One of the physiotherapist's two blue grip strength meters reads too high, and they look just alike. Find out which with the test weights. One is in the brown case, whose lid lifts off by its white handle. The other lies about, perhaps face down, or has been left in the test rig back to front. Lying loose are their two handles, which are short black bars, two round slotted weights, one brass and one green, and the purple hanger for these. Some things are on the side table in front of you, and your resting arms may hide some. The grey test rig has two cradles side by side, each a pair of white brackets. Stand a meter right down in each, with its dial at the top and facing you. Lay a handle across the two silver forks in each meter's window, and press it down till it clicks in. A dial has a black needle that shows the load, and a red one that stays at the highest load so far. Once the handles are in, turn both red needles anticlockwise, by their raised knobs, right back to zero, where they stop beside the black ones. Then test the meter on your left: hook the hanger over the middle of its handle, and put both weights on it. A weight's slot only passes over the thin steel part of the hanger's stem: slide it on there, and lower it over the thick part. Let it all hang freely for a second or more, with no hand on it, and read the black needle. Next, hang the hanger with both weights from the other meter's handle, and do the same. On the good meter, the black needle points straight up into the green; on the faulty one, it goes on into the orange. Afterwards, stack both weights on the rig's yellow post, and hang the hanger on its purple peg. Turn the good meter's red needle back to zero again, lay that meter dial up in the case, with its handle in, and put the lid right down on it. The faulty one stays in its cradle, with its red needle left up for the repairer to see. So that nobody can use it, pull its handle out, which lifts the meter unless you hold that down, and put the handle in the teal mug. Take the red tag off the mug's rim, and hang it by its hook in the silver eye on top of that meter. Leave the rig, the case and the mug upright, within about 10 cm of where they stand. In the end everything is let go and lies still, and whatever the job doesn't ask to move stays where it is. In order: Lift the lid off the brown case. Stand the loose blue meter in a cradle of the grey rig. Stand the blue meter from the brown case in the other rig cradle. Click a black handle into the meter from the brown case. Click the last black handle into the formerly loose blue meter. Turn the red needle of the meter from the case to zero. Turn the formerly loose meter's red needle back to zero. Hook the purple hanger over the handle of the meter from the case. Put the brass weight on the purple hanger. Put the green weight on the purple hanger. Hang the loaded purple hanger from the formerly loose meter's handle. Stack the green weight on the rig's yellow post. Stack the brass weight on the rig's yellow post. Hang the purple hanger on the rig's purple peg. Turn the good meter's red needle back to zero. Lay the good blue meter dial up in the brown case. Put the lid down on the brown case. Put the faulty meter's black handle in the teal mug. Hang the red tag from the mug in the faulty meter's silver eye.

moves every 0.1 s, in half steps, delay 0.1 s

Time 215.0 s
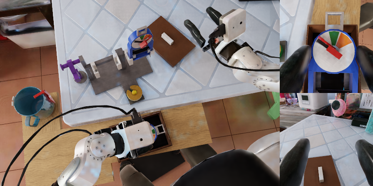C575 R533619336444510583583500556057e591591279 L503647264566572522531501405057e453611214

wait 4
L501500503
L501500506497498501490
L504518505494498513490
L505536503490500522490
L506550499490502531490
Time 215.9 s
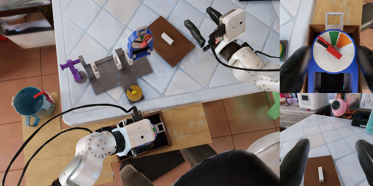C575 R533619336444510583583500556057e591591279 L504647265564574522533500405057e453612216

L499556497487500535490
L498562496492500523490
L495568497496500514490
L494554498
L499534502
